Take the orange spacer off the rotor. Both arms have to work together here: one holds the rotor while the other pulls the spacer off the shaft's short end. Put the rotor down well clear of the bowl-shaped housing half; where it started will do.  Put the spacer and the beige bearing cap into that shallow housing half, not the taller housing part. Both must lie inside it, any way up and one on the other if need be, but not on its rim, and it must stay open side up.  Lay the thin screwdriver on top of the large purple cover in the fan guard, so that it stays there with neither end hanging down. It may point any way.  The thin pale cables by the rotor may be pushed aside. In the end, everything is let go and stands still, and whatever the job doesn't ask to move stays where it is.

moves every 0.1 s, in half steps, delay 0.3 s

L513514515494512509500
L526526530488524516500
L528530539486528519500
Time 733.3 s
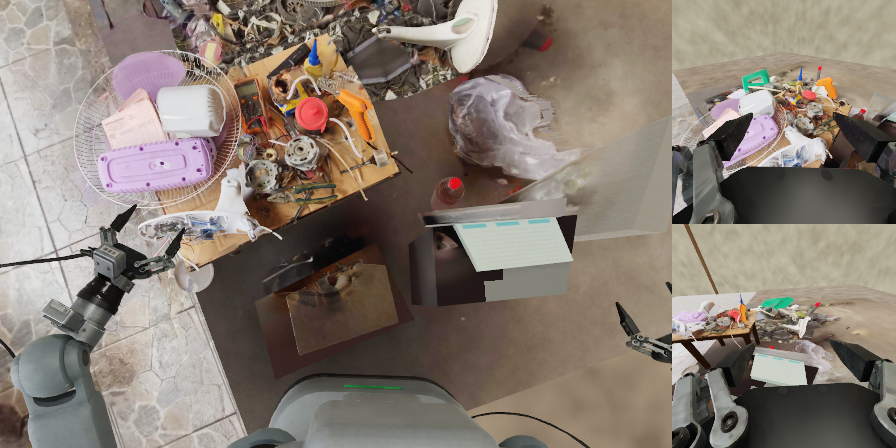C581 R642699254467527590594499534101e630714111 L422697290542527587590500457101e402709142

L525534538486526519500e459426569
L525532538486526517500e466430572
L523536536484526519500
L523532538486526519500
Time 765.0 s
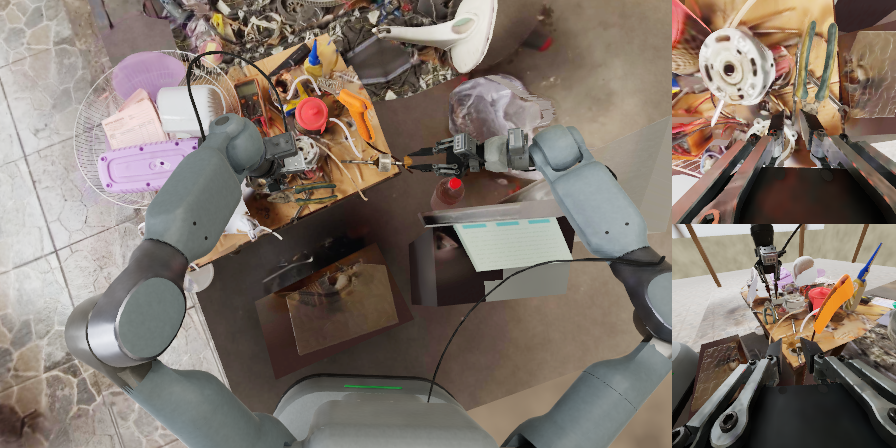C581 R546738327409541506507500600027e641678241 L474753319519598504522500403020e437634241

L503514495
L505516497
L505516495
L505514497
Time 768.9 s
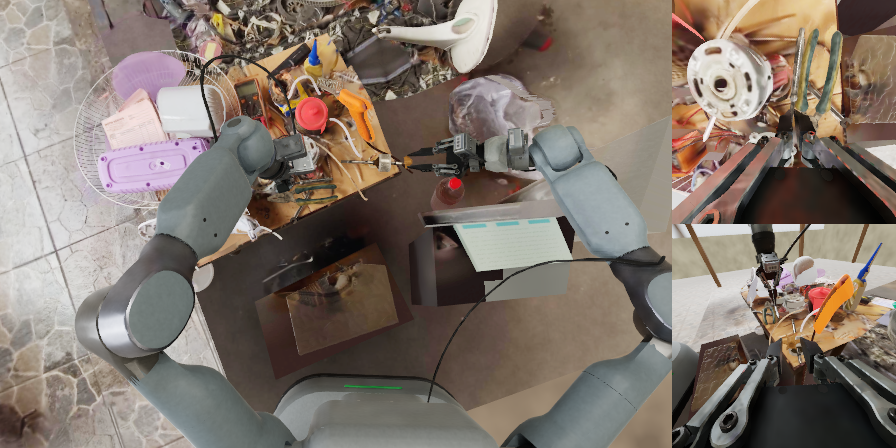C581 R546738327409541506507500600027e641678241 L478756320519598504523500403005e439635243

L497486505
hold
hold
R470496498501506496490 L487480501
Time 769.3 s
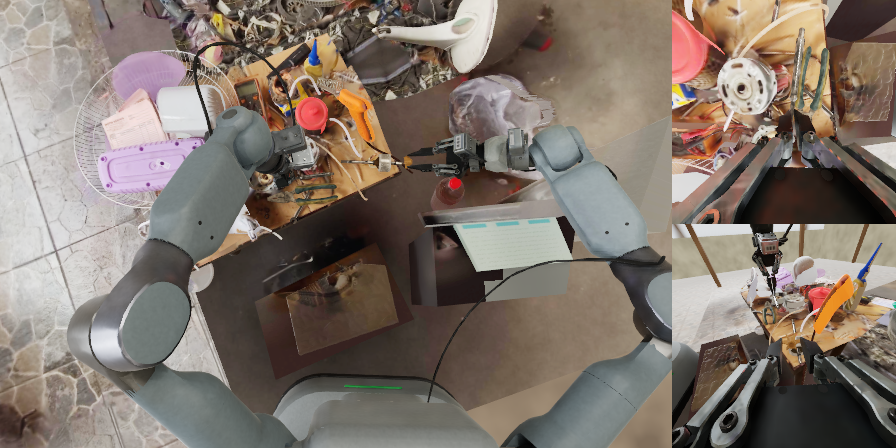C581 R546738327409541506507500600027e641678241 L479747320519598505523500403005e439631240

R440492493502512492490 L479460504
R427488480500508492490 L475448511
R429490479500508492490 L471452510502498500495
R428492482500510492490 L468458507
R423492479500510492490 L465458509502496498495
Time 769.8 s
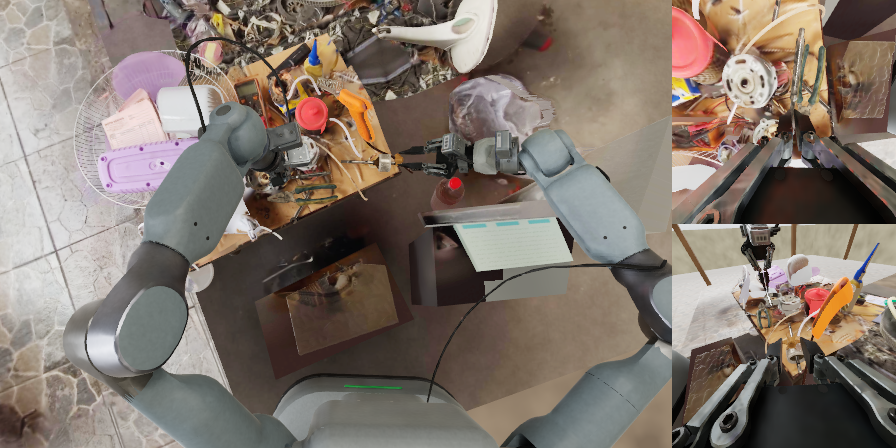C581 R538737328411544513514499599027e641676240 L476742320519598504523499403005e439629238

R452494484501504496490 L478474508
R452492484501504494490 L472482506504498499495
R442494492500512492490 L460482504504498499495
R421488479500510492490 L448478503505496497495
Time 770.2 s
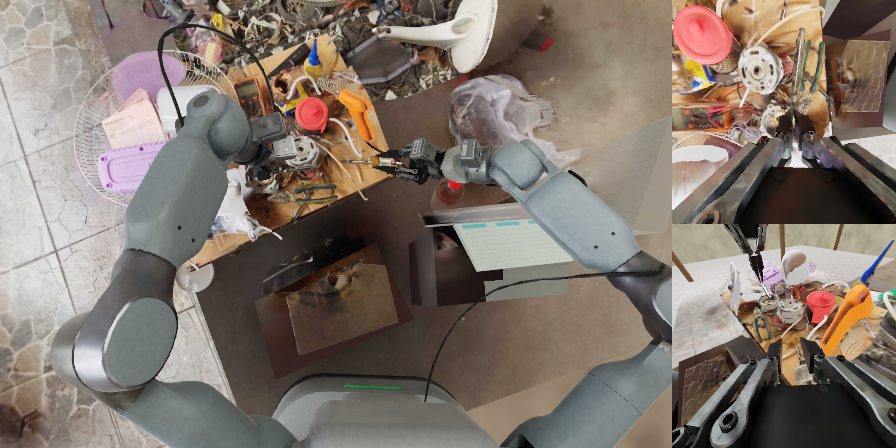C581 R525736325415549520521498598027e640671241 L470734321519598505524500403005e437627235

R452494484501504494490 L471486504
R454496484501504494490 L462490506504496499495
R442500492500512492490 L448492505505494497495
R421494479500510492490 L433492506507492495495
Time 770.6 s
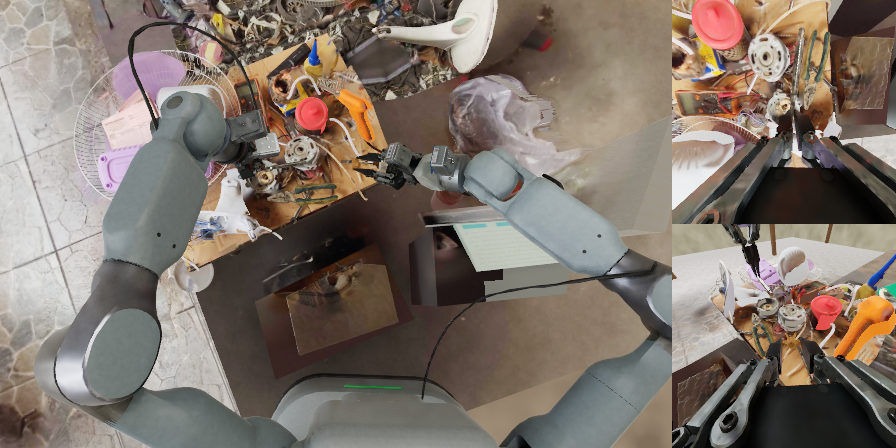C581 R514735324420554526528497596027e636668243 L463731321520598508526502403005e433627231

R425496480500510490490 L433494506507494495495
R429500480500510490490 L435492506507494497495
R427500480500510490490e446494531 L433492506507492497495e458520475
R428504482500510490490 L435492506509492496495e456522474
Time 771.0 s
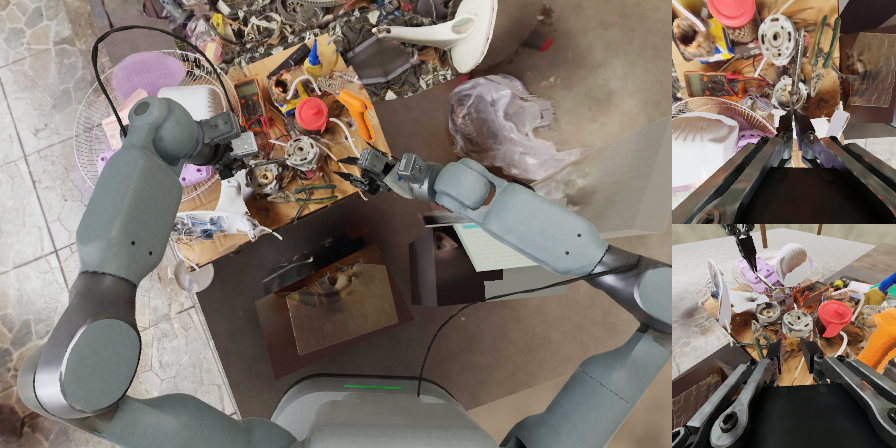C581 R504735323424557532535495593027e631667246 L454730322521597511529504404005e428628228

R427506480500510490490 L437492509508492493495
R429510480500512490490 L435492508507494497495
R456506486499506494490e450474514 L458494505504496499495
R457508489499504496490e446470511 L458494503505496497495
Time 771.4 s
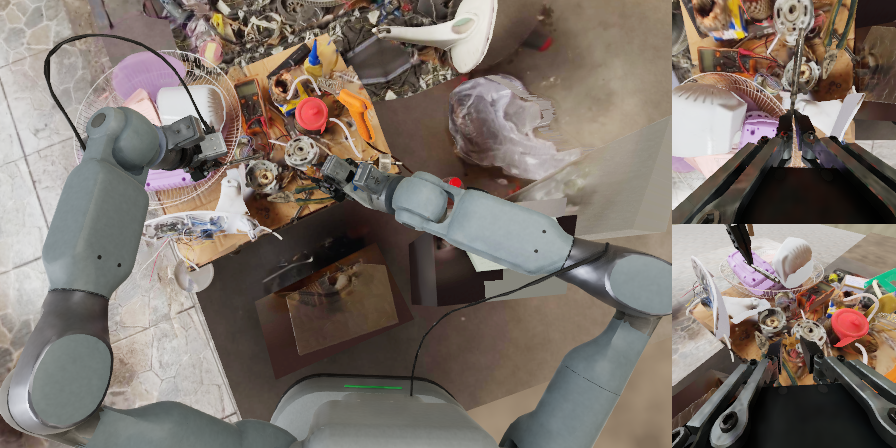C581 R488735320433563539544492589026e619664253 L439729323524596517534509406005e420632223

R451510502502510492490 L443494506507494495495
R435510490502508492490 L429496507509492498495
R441514499501506494490 L431494506509492498495
R445520507 L429490507509492496495
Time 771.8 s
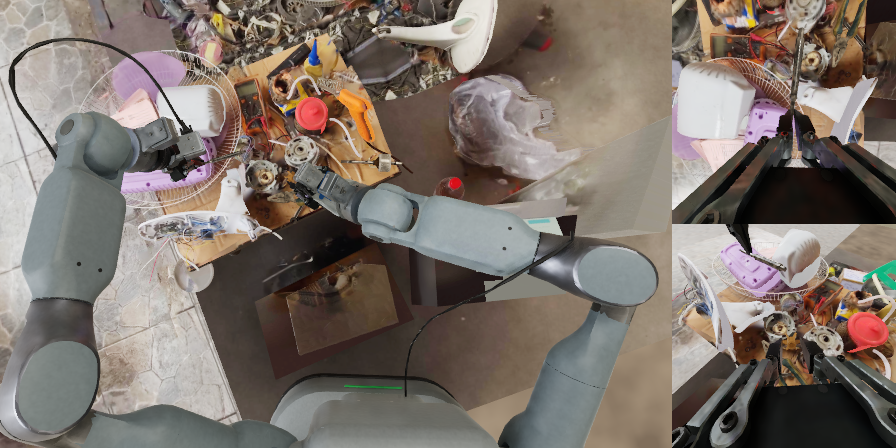C581 R478737318438567542549490587026e608661257 L431728324525595521536511407005e416633220

R455522509e445504509 L431492508507492495495
R478512508e469496503 L433496508505494497495
R498502508 L429500507505494497495
R503498505 L437502507504494499496e480528498
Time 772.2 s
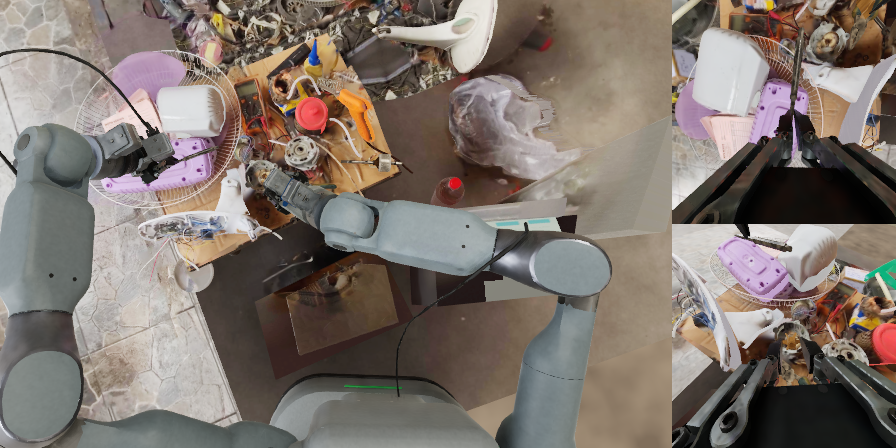C581 R464740317443569545552488585026e593662261 L415727325526592528542515411005e410638216

L439506507e485528505
L448506511504498499496
L447508509
L468506505
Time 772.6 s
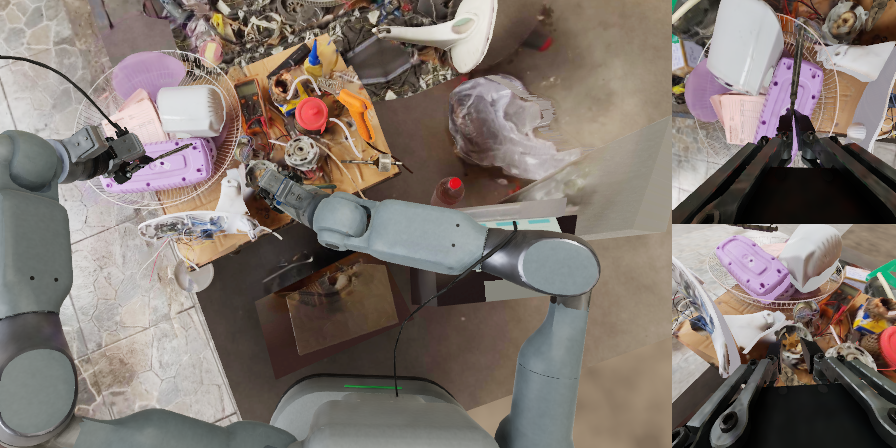C581 R462741317443569545552488585026e589661261 L402727325526591531545517412005e407643216

L474506507
L474506505
L474506505
L480504506
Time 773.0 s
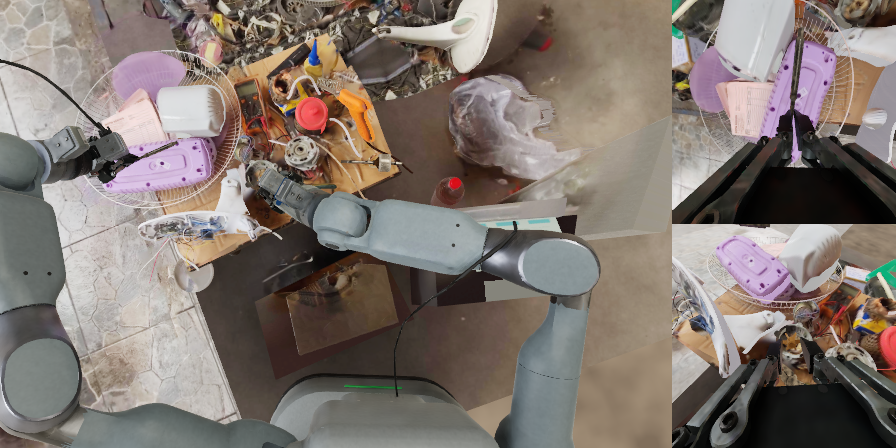C581 R462741317443569545552488585026e589661261 L394729327526591533546518413005e407646219

L485504505
L487502503
L489500504
L491500504
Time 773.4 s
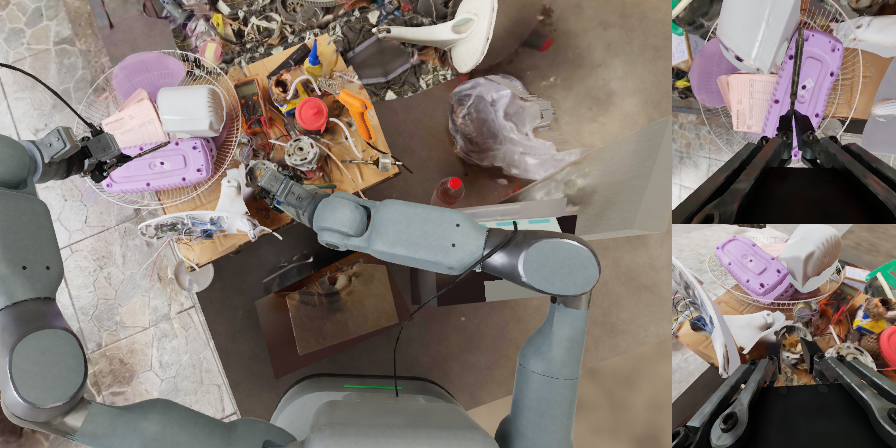C581 R462741318443569545552488585026e589661261 L389730327526591533546518413005e407649221

L491502504
L489502504
L493500503
Le507494508
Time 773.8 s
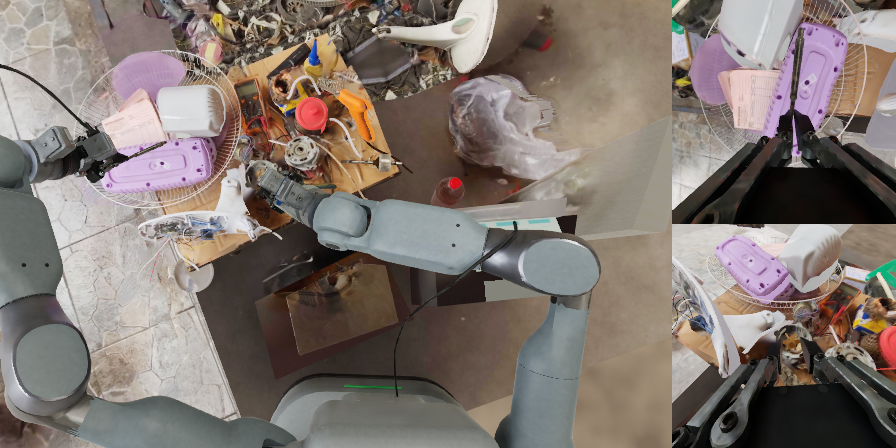C581 R462741318443569545552488584026e589661261 L387731328526591533546518413005e407650222

Le507494508
L496500501
L497498503
L499498504
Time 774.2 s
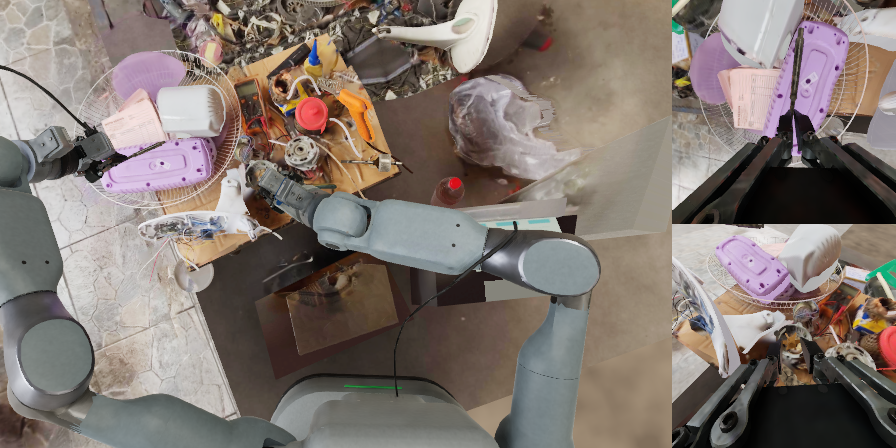C581 R462741318443569545552488584026e589661261 L386731328527591533546518413005e407650224

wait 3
R492518510 L477508501
R483538521 L455518500
R481550522 L441524498
R483542523 L447520499
R486530517 L459514499
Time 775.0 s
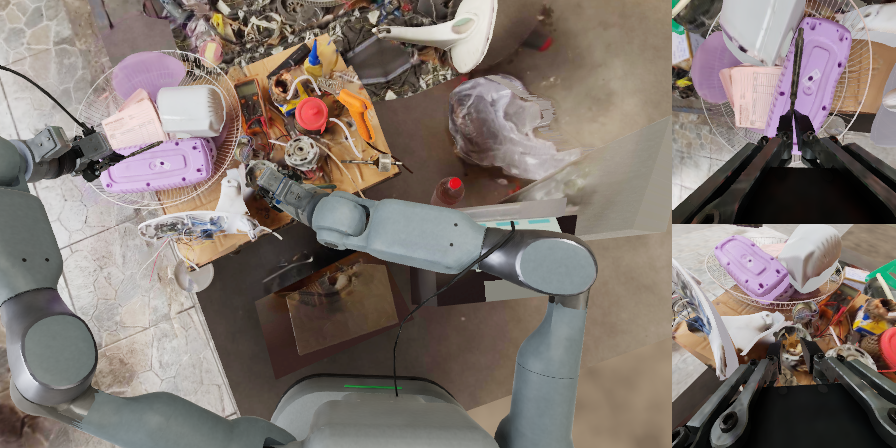C581 R461743319443568545552487585026e588662262 L384732328527591533545518413005e408652225

R489524514 L469514500
R492520510 L478514499
R492518507e495528505 L480514498
R495512505e499528504 L486508499
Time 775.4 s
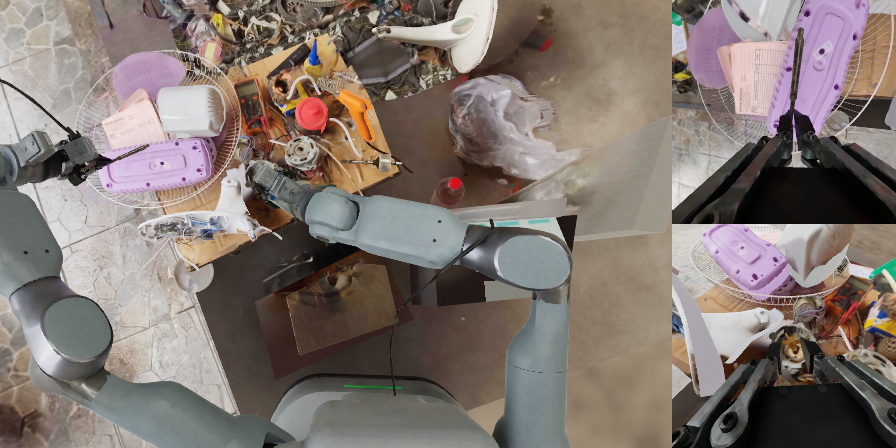C581 R458750322443569545552488584026e583667263 L375736328527591533546518413005e408659230

R495512503 L492508500
R497510505 L496508501
R495512503 L498510500
R496510501 L498508500
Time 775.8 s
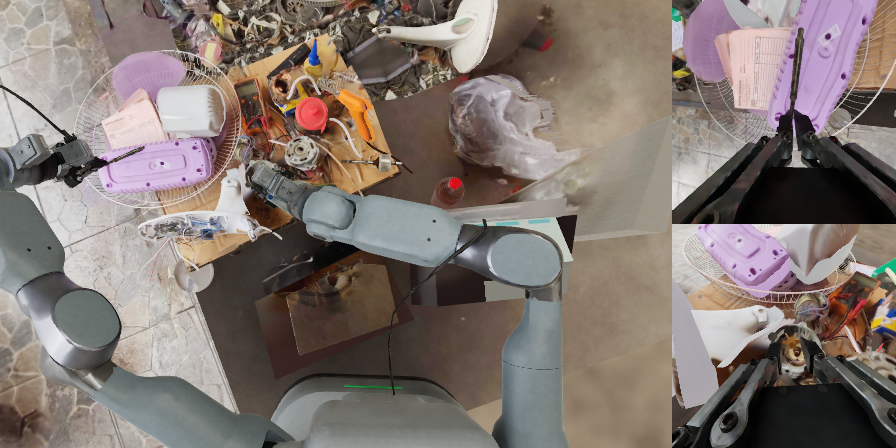C581 R457753323443569545552488585026e582671264 L371739327526591533546518413004e409663233

R498506502 L500510500
R498504502 L500512500
R498504500 L500510498
R498502500498500500514 L498506498500500498514
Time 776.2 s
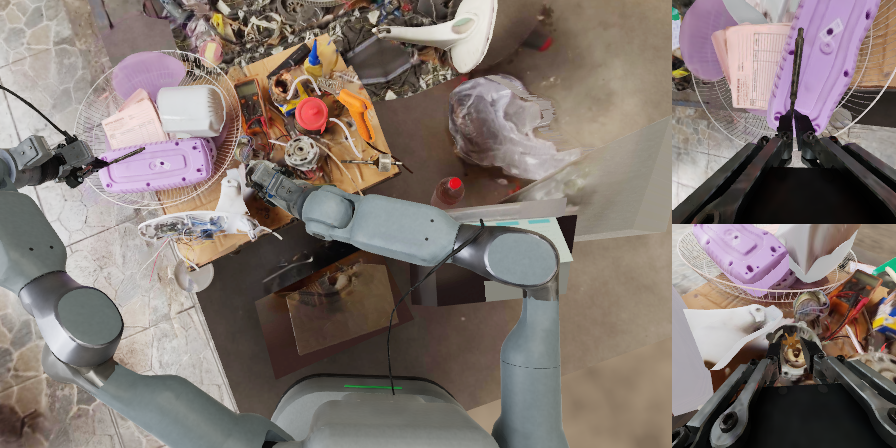C581 R456755324443569545552488584026e581673264 L371740327526591533546518413004e409664233

R498502500498500500512e502512502 L498504498500500498512
R496502499500500500509 L497500497500498500509
L497500497
hold
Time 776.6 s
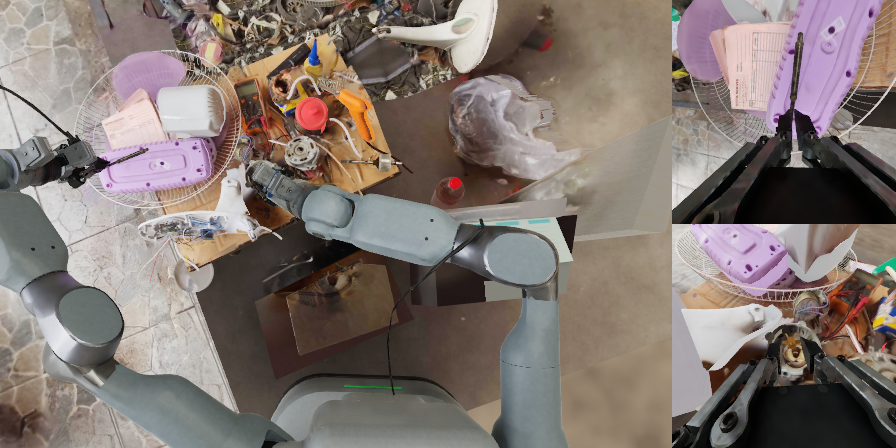C581 R456755324443569545552488584031e581673264 L371742328527590533546518413010e409665233

hold
hold
hold
hold
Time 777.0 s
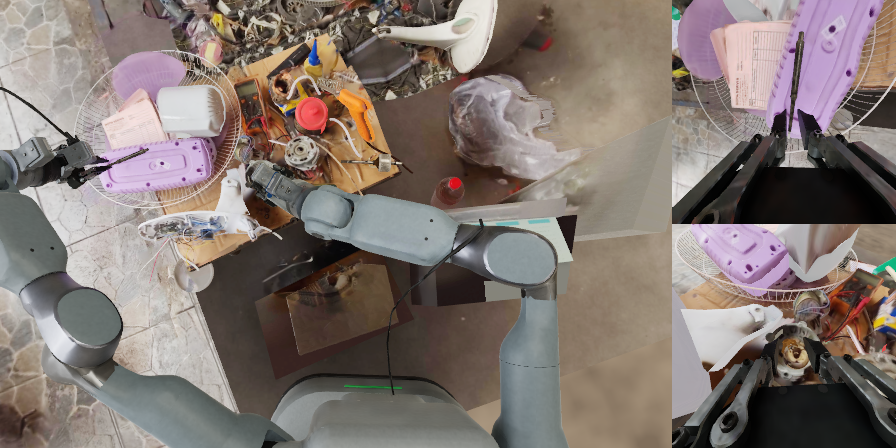C581 R456755324443569545552488584036e581674264 L371741328526590534546519413015e408665233

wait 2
R510480494 L495480493
R517460487 L491462484
R532442476500500500507 L492436472500500500521
R544442465500500500507 L496422462500500500521
R557440455500498500513 L501410457500502498538
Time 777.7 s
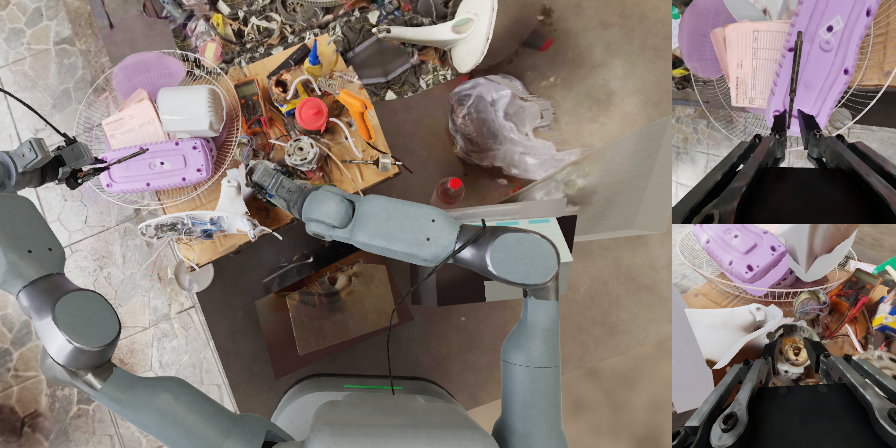C581 R457755324444569545552488584036e582674264 L371741327526591533546518413015e408664232

R565440446500498500510 L504408454500502498527
R551452456500498500514 L502444474500500498516
R528472465500496500510e529452480 L504480493
R517482477500498500506e514454483
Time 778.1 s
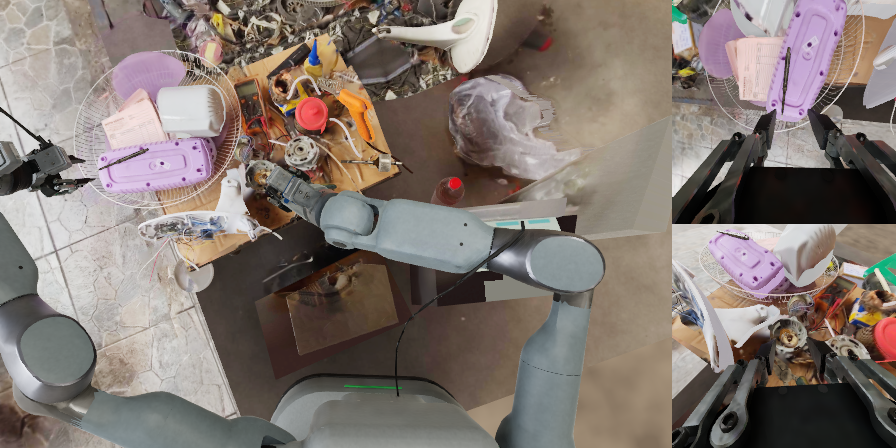C581 R468741318444569546553488584048e594665262 L369723318526591533546518413049e406654224

R519484486
R517488489
R512492490
R510492492e503472488
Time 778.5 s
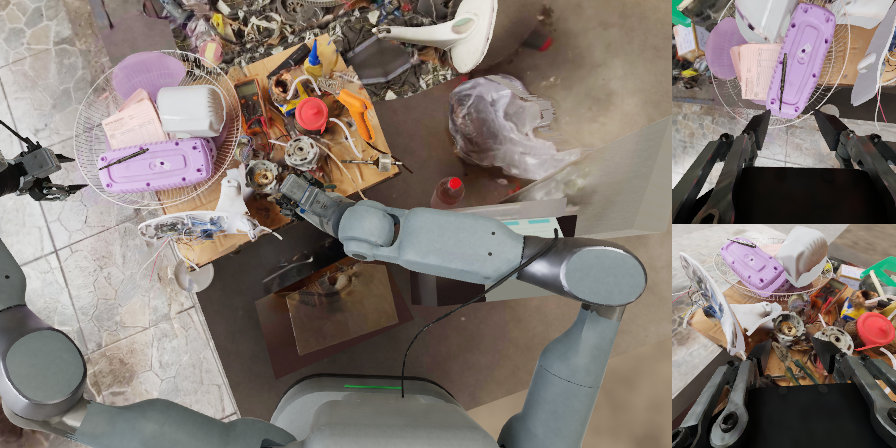C581 R474735312443569545553488584059e602657258 L369719316527591533547518413058e405651220

R510494492e501468488
R508492493 Le506488501
R508496491 Le506488501
R508494491 L495502497
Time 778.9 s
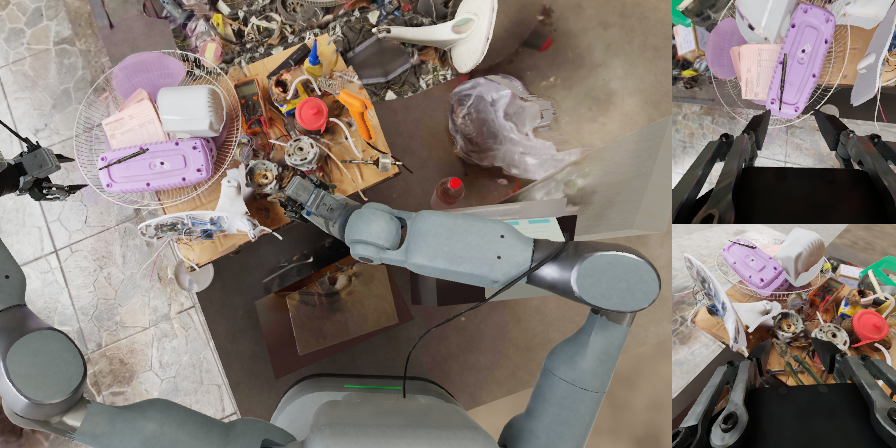C581 R477733311443569545553488584059e604654256 L369719316527590533547518413058e405651220

R506496493
R503498497e497484493
Re497484495
hold
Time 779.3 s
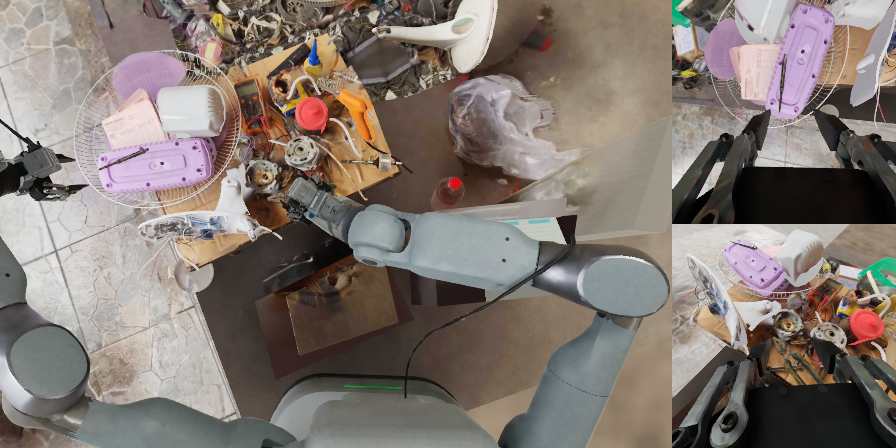C581 R478732310443569545553488584059e605652255 L369719316527591533546517413058e406650221

hold
hold
hold
hold
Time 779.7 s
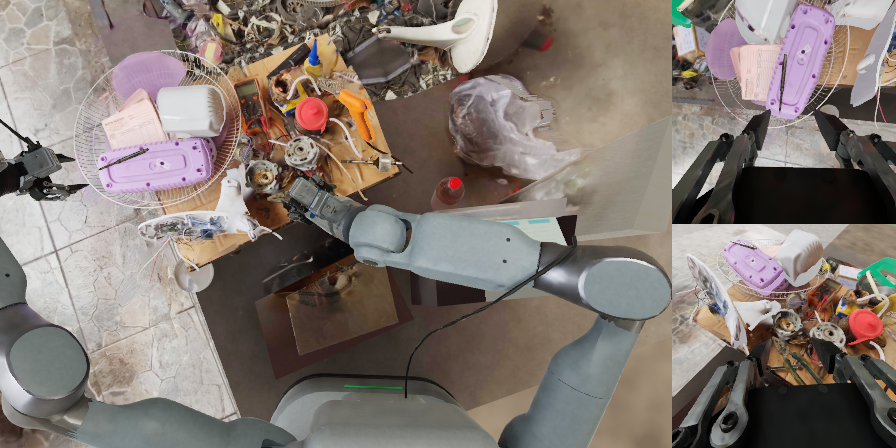C581 R478732310444569545553488584059e605650255 L369719316527590533546518413058e406650221

hold
hold
hold
hold
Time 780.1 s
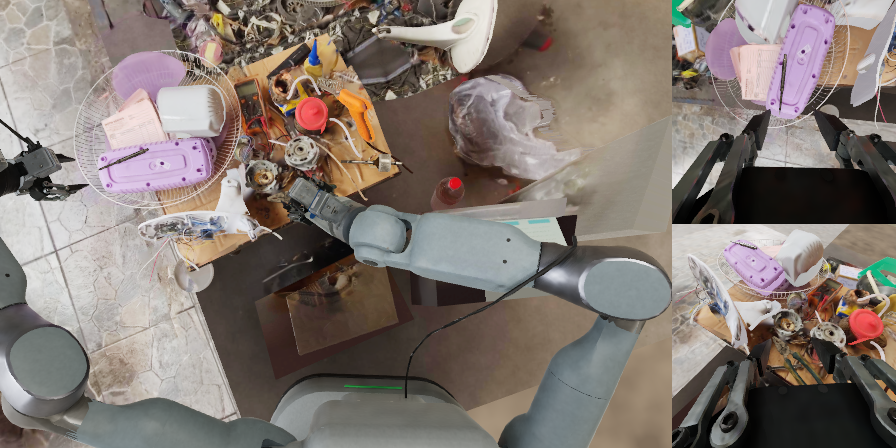C581 R478732310443569545553488584059e605650254 L369719316527590533546518413058e406650221

hold
hold
hold
hold
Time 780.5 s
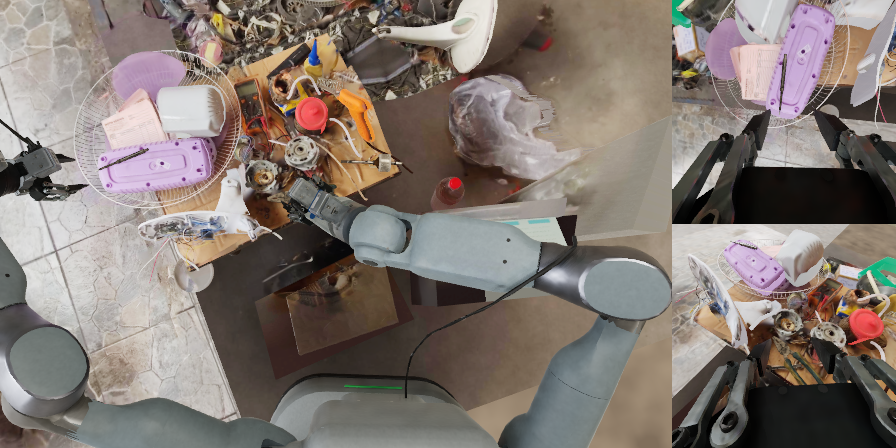C581 R478732309443569545553488584059e605650254 L369719316527590533546518413058e406650221

hold
hold
hold
hold
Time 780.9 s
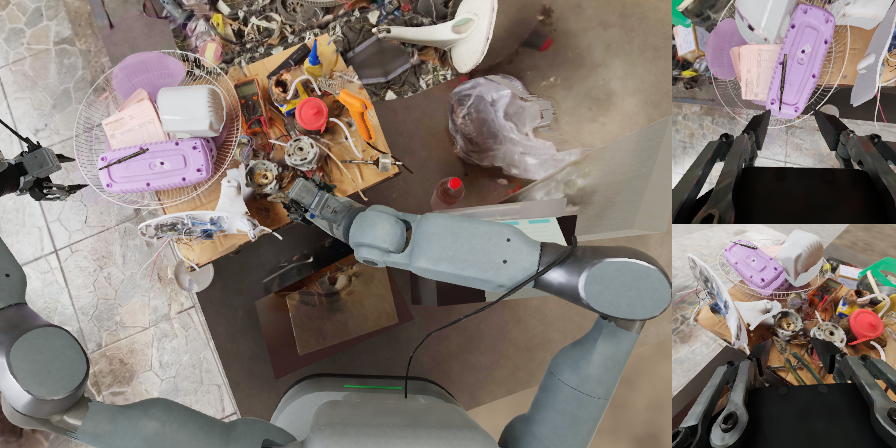C581 R478732309443569545553488584059e605650254 L369719316527590533546518413058e406650221

done
